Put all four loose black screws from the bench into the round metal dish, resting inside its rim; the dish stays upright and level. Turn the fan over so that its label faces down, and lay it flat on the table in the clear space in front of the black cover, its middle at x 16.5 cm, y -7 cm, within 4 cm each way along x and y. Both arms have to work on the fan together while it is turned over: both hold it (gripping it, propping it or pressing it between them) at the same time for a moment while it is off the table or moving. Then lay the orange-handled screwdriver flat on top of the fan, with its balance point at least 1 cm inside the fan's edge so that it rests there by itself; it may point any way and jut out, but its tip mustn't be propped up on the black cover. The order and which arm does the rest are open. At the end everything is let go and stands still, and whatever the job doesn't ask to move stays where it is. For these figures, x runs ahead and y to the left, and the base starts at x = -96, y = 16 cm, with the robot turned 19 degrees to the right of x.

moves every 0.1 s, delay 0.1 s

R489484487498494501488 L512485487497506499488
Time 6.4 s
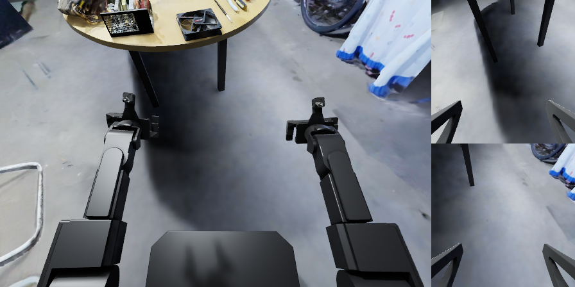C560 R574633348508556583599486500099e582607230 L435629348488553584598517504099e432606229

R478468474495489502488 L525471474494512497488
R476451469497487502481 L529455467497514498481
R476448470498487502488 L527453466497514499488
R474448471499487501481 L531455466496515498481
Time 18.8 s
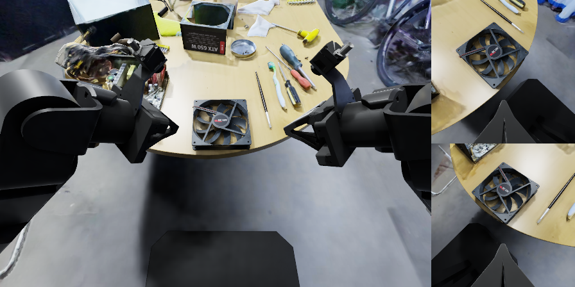C560 R530570298447575541571513569000e616577259 L482569299553575539570488429000e396578260

B519494507
B519494507
B519494506
B520494506
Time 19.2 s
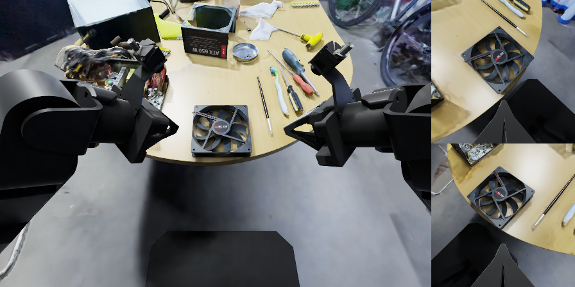C560 R530570298447575541571513569000e617577260 L483570299553575539569488429000e396578260

B520494506
B520494506
B520494506
B520494506
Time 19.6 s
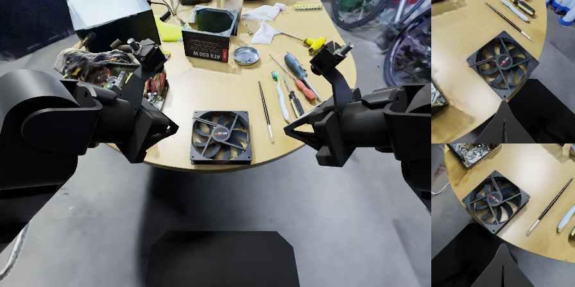C561 R531570297447575541572513569000e618578258 L484570298553575539569488429000e397578259

B520494506
B515496504
B510497503
B506499501
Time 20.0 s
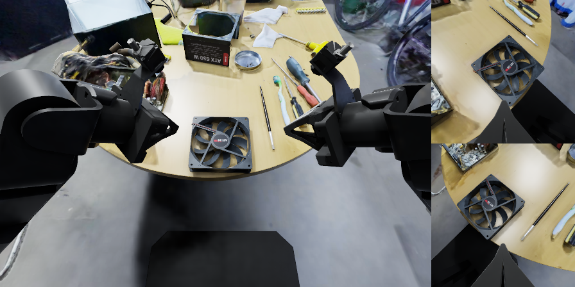C560 R530571298447575541571513569000e616578258 L482571298553575539569488429000e396579259

hold
hold
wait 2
R494510498 L499510499
R488521496 L497521497
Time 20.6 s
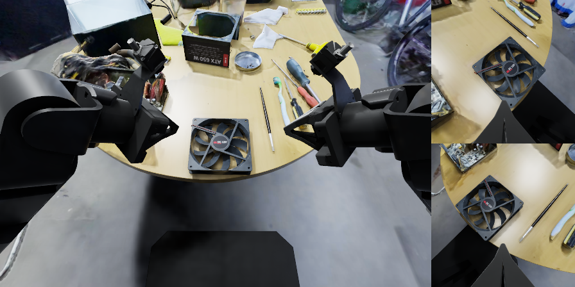C560 R530571297448574542572512569000e616579258 L483570298554574540569488429000e395578258

R484531491497500499500e497504497 L493532493e478489476
R483532492496500499500e498502501 L489535495497499503500e474482479
R491520495498498498500 L489524497498499504500
R496518498 L494523497497499502500
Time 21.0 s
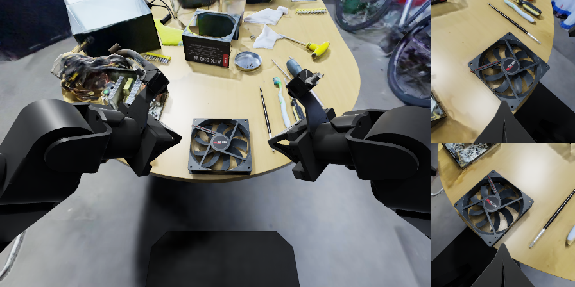C560 R524580295447574542572512569000e615581256 L482580296555573540568488428000e390577251

R497521498 L496521499
R498525496497501498500e505497496 L493525498497499503500e491493490
R500517498498501498500e506493503 L492518499497499503500e491492495
R502513499499499497500 L493515499498499503500
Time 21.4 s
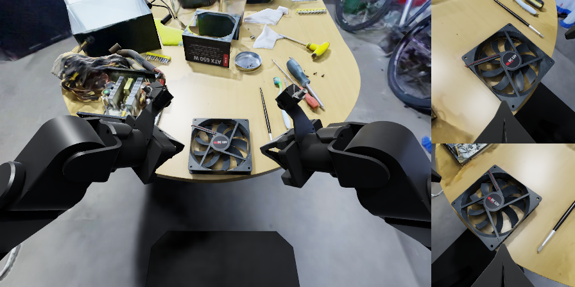C560 R522586294447574541572514568000e615581255 L483585296556573539568487428000e389577248

R502510502 L495514500
R502512501 L495516498498499502500
R502513500 L495515499498499502500
R502514498 L495515499498499503500
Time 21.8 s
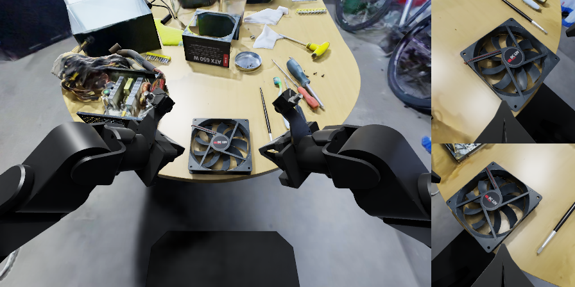C560 R522587295447573542572513569000e616580255 L483587296556573540568487428000e388576247

R502514498 L494515500499499503500
R502514498 L496514499
R502511498 L495511499
R503508498 L495508499
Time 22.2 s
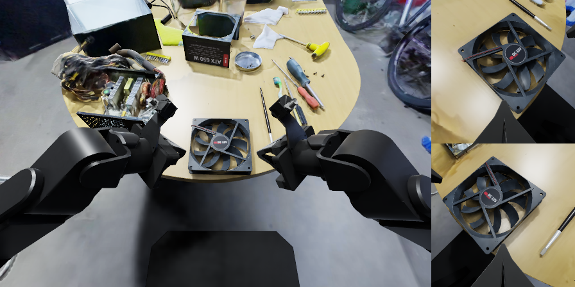C560 R521591295447574541571513569000e616581254 L483591296555573540568488428000e388577246

R503505499 L495506499
R503505499 L495506499
R502504499 L495506499
R501502499 L495505499
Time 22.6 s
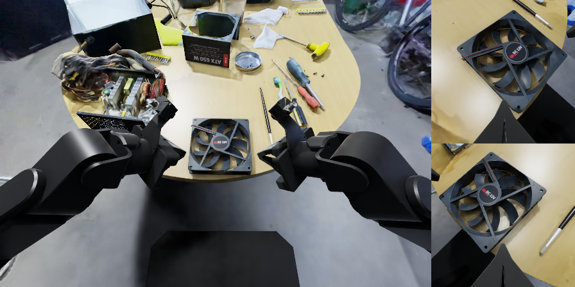C560 R522592295447575541572513569000e617581253 L483591296555574540569488428000e388577246

L497503499
hold
hold
hold
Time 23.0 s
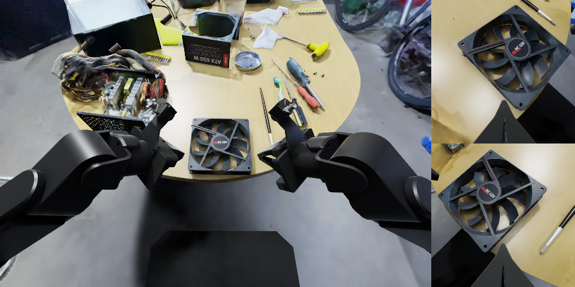C560 R522592295448575541572513568000e617581252 L482592296554574540569488429000e388576245

hold
R499510499 L500509501
R499517499 L500516501
R501522497 L498521500
R502514499 L498514500
R499511500 L500510500
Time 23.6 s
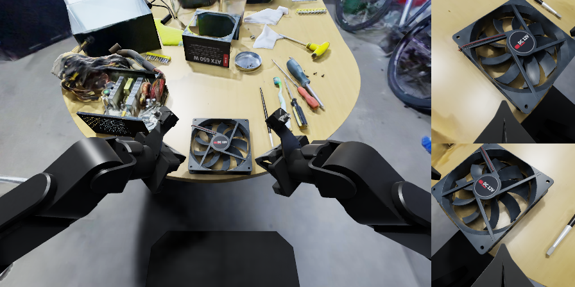C560 R522598294447575541572513569000e617581250 L482598296554574540569488428000e387577243

R497508500 L503508500
R496506500 L504506500
R493502500e492509497 L507502500
R491499500e489511499 L510499500
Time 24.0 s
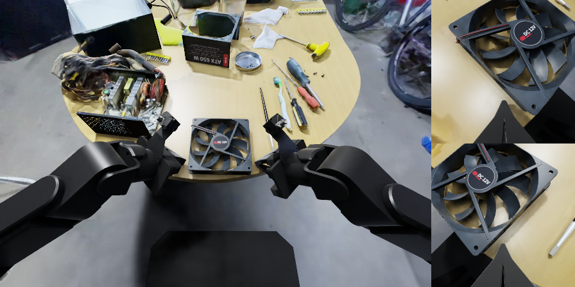C560 R522602294449576541572511569000e617582249 L481601296552575540569490429000e388577243

R489498499 L512498499
R490497499 L513495499
R491495500 L512493499
R491494500 L512493499e510511500
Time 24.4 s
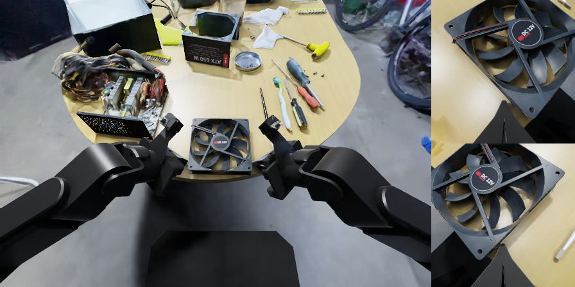C560 R520602294449576541572511568000e615584249 L482601296552576540570490429000e389578243

R492494500 L511494498500502497500e509509500
R494495500 L509493500500501496500
R494495499 L508494500500500497500
R494495499 L508494500500500497500
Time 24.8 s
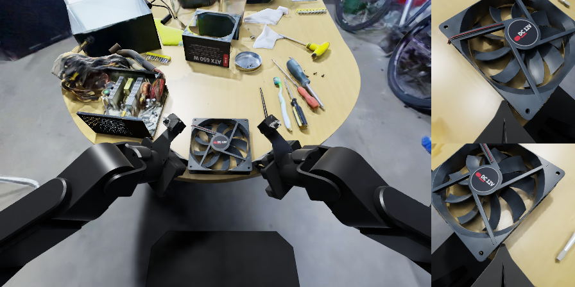C560 R520601294450576541573512568000e614585249 L483601295551576539569490429000e390580243

R494495499 L509494500500500497500
R495496500 L508495500501501497500
R495496500 L507495499501501497500
R495496500 L506495499
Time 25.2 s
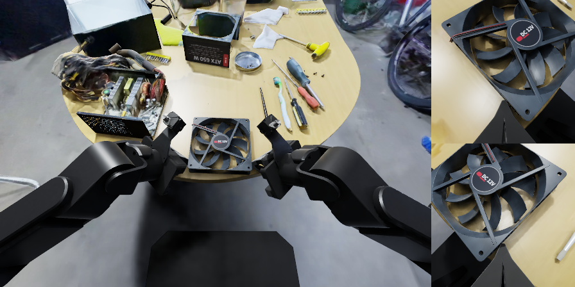C560 R520601294450576541573512567000e614585249 L483601296551576539570489430000e390580243

R495496500 L506494498
R495496500 L506494498
R495496500 L506495498
R495496500 L506495498
R496496500 L506495498
R496496500 L507495498
R496496499 L507495498
R495494499 L507493498
R495492499 L507491497
R495485500 L507484498
R494478500 L508477498501502498500
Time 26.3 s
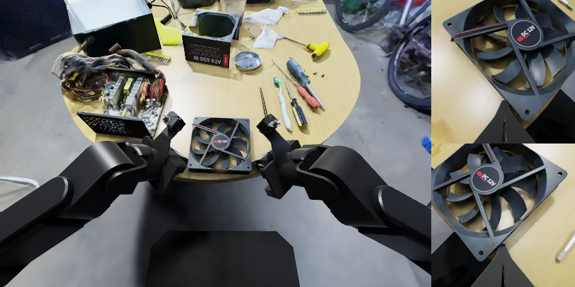C560 R520601294451578540573512567000e613585251 L483601296551577539571488430000e391581243

R495472504500500503500 L509471502505502497500
R495470507498501504500 L509467508510502496500
R495470512495501505500 L510467512514502496500
R495469516492501506500 L511467515516503496500
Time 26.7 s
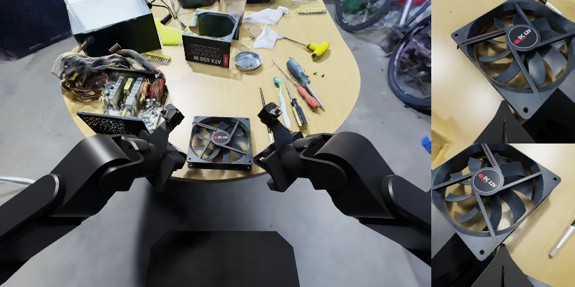C560 R520594295451580533574519565000e611583257 L483595298550574545571494430000e391580245

R497469520492502506500e498481536 L512468515516504495500
R497472522492503505500e499477537 L511468515516503495500e506504506
R499474522493502503500 L512471512515504496500e507505506
R499477518490502503500 L512471512515503496500
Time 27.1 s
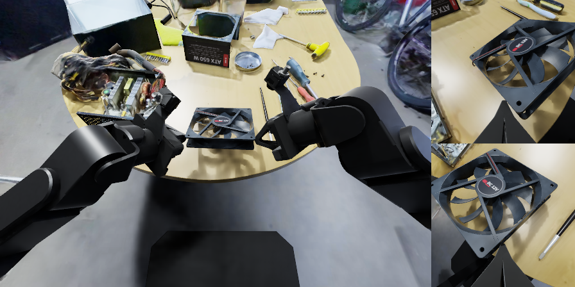C560 R520585302448582522575532558000e611577268 L484586305552563558570506429000e391580247

R497477519490503504500e497479527 L511471513515503496500
R496474522491503504500e499474529 L511471515514503496500
R500477521494502502500 L513474511510504497500
R499482517493502503500 L513476509507503497500
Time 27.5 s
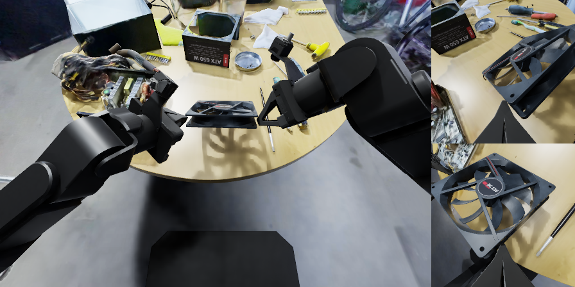C560 R521577309446583511576543549000e610569277 L484579312553553566570516431000e392580249

R498484514494502503500e501481515 L512477509502502496500
R496483515496501503500e503476517 L510479509498502496500
R499486513 L513480507494502495500
R499492509499500501500 L512482505491501496500e517505523
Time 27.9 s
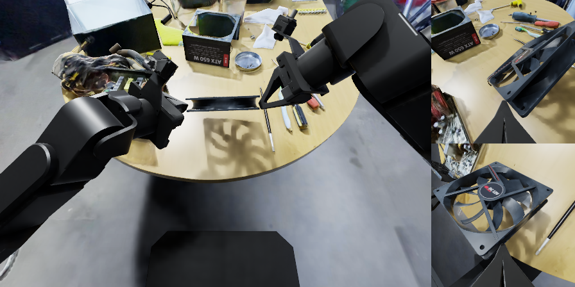C560 R521572314443582506576549544000e611562282 L485576316553556563572510431000e395580255

R499495506e505483507 L512482505488501496500
R498494506e507478508 L511482506486500495500
R501494506 L513481506487501495500
R499497504 L511483506485500495500
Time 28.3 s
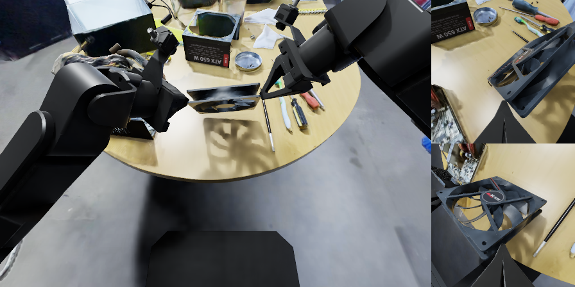C560 R522570317443582506576549543000e613557284 L485574317553569549574491433000e399579263

R498497504 L511483507485500495500e505478535
R498495504e506478507 L510483508486499496500e501473535
R496494502e507474508 L508486506487501499500
R498494502501497499500 L510490502484502497500
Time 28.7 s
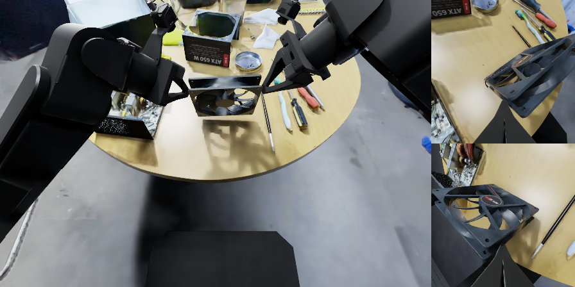C560 R522569320443582506576550542000e614553285 L486571320554578532576472441000e401573273

R498495503 L510490505483500497500e506479527
R498495504 L510486508484499497500e501469529
R496493503e502482506 L508485509486500499500
R494493501500497501500e502479507 L505489507484499499500
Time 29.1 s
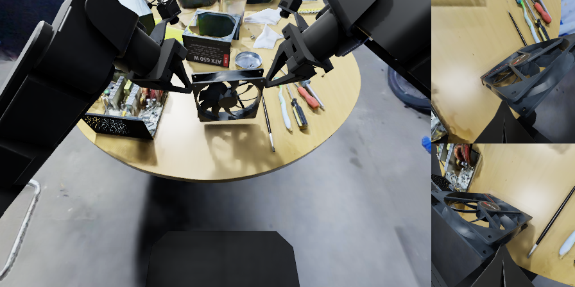C560 R523568322443582505577550540000e615548287 L487570321556582514576456453000e401567280

R495494499502497499500 L507492504491500499500e500480515
R493497496501497501500 L505493504
R492498492500496501500 L504495499502502500500
R493498492500497502500 L504495499502502500500
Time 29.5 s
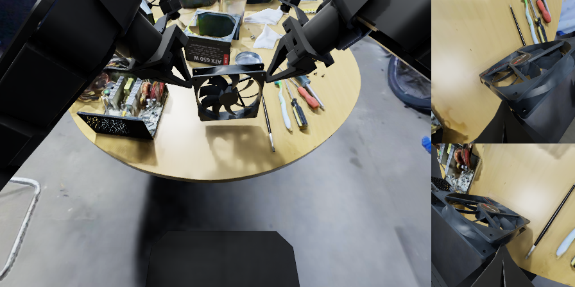C560 R524567324444583506577549540000e616544288 L488569323556582505577450460000e401561284

R493498493500497502500 L504494499502502499500
R493497493501497501500 L504494499502502499500
R493497493501497501500 L504494499
R493497493501497501500 L504494499
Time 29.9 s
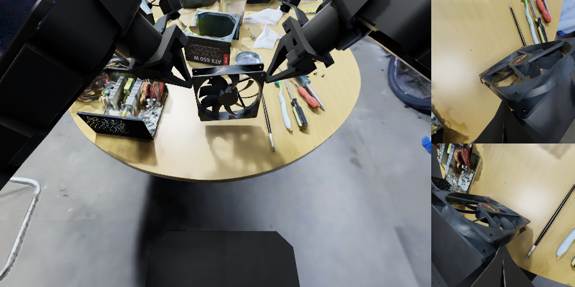C560 R524567324444583506577549540000e616544288 L487569323557582505577450460000e401560285

R493497493501496501500 L504494499
R493497493501496501500 L504494499
R493497493501497501500 L504494499
R493497493501497501500 L504494498
R493497493501497501500 L504494499
R493499497493498501500 L504496503494500499500
R492500502485500501500 L504497508486498499500
R492501512485502502500 L505498516486497500500e505476519
R494502516487503502500e490487513 L506498519488498500500e506476519
R493506516492500502500e492485511 L505504519493500501500
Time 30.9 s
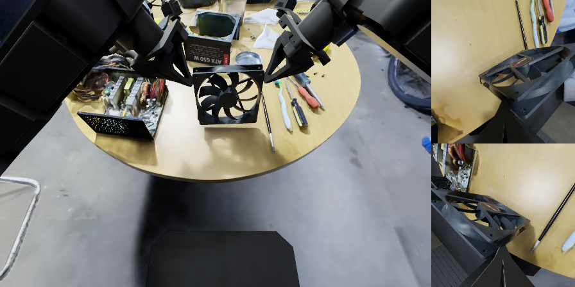C560 R523570326442581489577558525000e613543291 L487571327557581490578442474000e402556288

R493508519 L505507520
R495510524502498500500 L506508524503502499500
R495510528505498501500 L506506529506504499500e504483511
R495509531507497501500 L506505532507504499500e504478513
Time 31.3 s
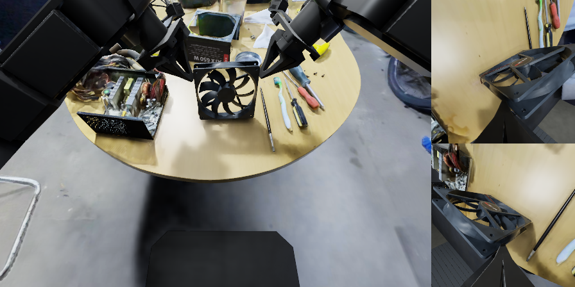C560 R524574336444582490577556529000e611540294 L488575336559581491576442471000e403553291

R491506531509495502500e489491511 L502506534509504502500
R490507531510494501500e487490512 L500508535510503501500
R493509531510495500500 L503508535510504501500
R495514531511496500500 L506509533511505501500e510483513
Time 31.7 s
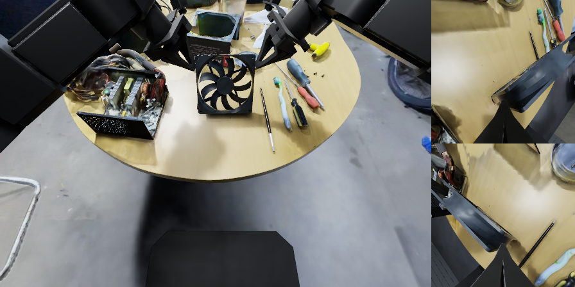C560 R523577349444583499574552543000e608538297 L487579349557582499575448458000e405549294

R496517529512495499500 L506510532513505501500e509482513
R494522522512492497500 L503514525513508505500
R493526517512491496500 L502520522514508506500
R496531510511492495500 L505522515512508506500
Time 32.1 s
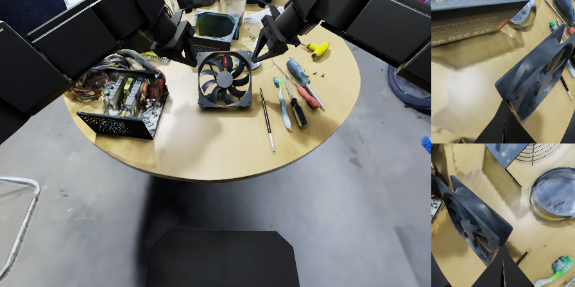C560 R523585361447584510571538559000e603539299 L486587360553584510572462442000e407546297

R496532504509493494500 L506523509510508507500
R496530499506494494500 L506523503507506506500
R496527497504495495500 L505521500505504505500
R496522496501497497500 L505518498503503503500
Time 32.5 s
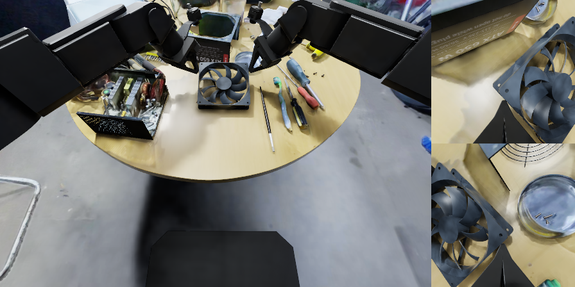C560 R523595363454587517569523569000e601541300 L486596363546587517570476433000e410547298

R496519496 L506515497500502502500
R499511498 L503508500
R501507499 L501504501
R504504498 L498501500
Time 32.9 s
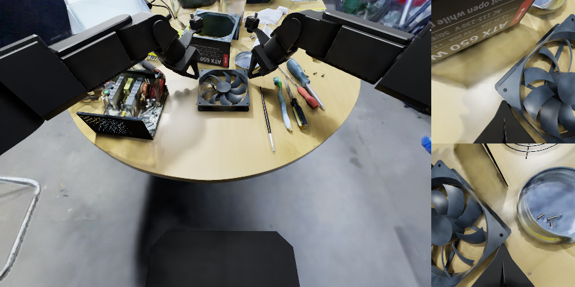C560 R523599363454588516568523569000e600542301 L486599363545587517569477431000e410548298

R508502498 L494499500
R510496497 L491493499
R513490498 L489487499
R511476497 L489473498
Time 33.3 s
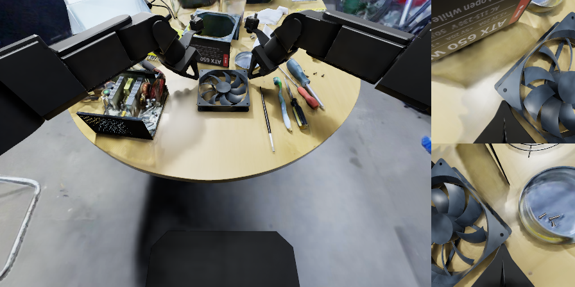C560 R523599361454588514567524570000e600542300 L486599361545588515568477431000e410547298

R512464498e515491493 L488461498
R510470502e512494494 L489466504503499500500
R508483504503502501500 L491477507504498500500
R510496502 L490491504
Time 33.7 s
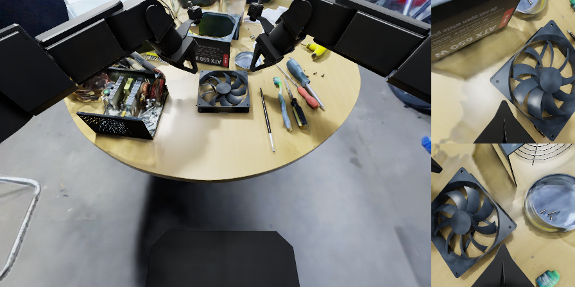C560 R524590360453587514567524570000e603541299 L486591360546588515568476431000e408545298

R510498502 L490494503
R510499502 L490494504
R511499503 L489494504
R509499502 L491494504
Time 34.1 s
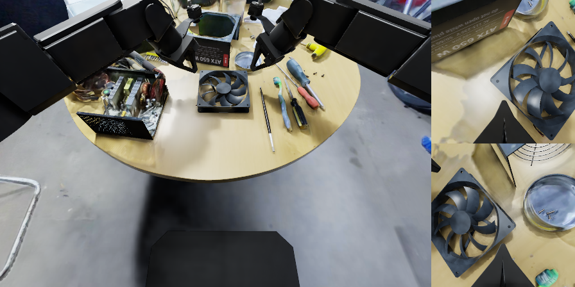C560 R525590360454588515567524570000e603540299 L485591360545588515569477431000e408545297

R504499501 L495494503
L499495502
L500497501
hold
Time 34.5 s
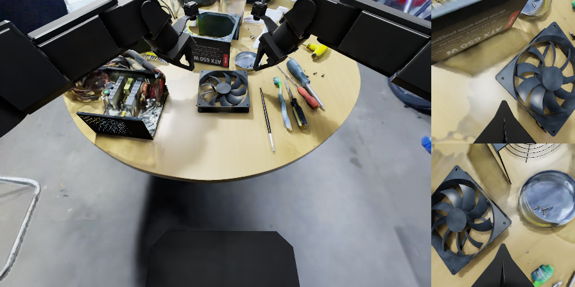C560 R526590360455588515568523570000e604540298 L484590361545588516569478431000e406544297

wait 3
R510497500499500498500 L498486493
R519495500499501497500 L497473487
R523492502499502497500 L498465485
R527492502499501496514 L497467482501502499514
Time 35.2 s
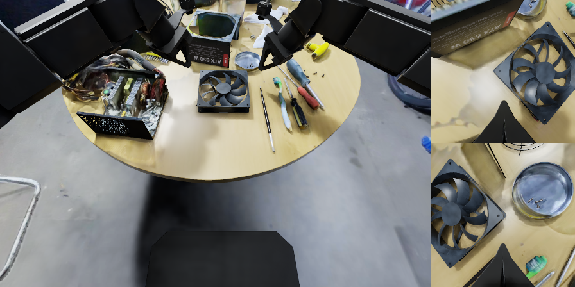C560 R533589360459590514570522568000e606539297 L482582358544588517570478432000e403542295

R527492503498501495506 L495472477500502499507
R520495503498502496500 L496483484501501499506
R521497506498502495500 L494487483e485485491
R527501506497502493505 L491489478500501500506e482483489
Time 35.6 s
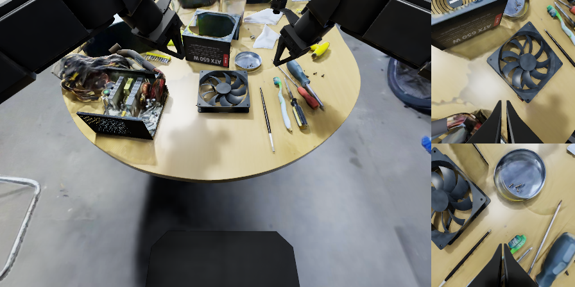C560 R540587361463592513571519567002e610536296 L480574352546587517570477432005e398538292

R536503509497504492508 L482488474500502502513
R540503509496504491507 L485491472499501501512
R540505509496504490508e502480502 L487491472500501501513
R538504510497504490505e500479503 L488489470500502500509
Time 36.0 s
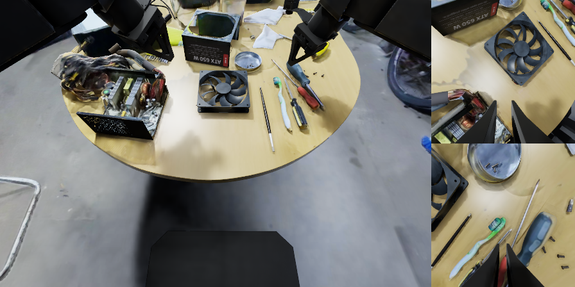C560 R552587362474596509575514565009e611532295 L473569343545588517570478432018e390533286

R539502509496504490507 L487487472500501499512e480485480
R538504509496504491505 L486488472500501500508e481482479
R539505509496504491508 L484488474501501502512
R538503509496505490505e496483504 L487492472499502501509
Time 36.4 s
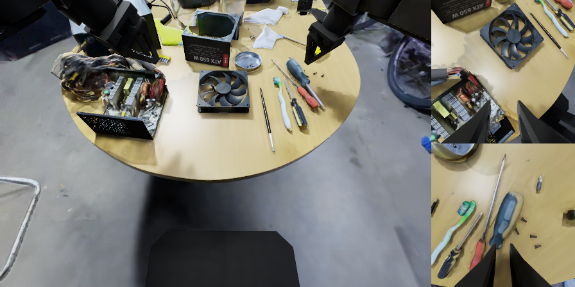C560 R565588365486599505578508562018e611526296 L467562333545587518570478432032e383528278

R526501507498504494500e496482505 L493496481499501500506
R521501506498502495505 L498498493
R521504504498502494505 L502500498
R522506505498503494500 L502500499e500490501
